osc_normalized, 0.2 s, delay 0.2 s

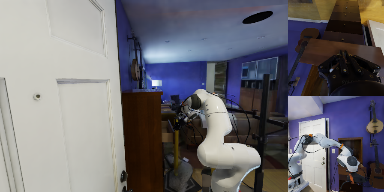R 609 369 -448, -14 70 -70, -93 -35 -16, 14. Camera -611 124 108, 89 43 -14, 43 -90 -4

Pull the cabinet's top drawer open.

[0.091, -0.219, 0.000, 0.000, 0.004, -0.004, 1.00]
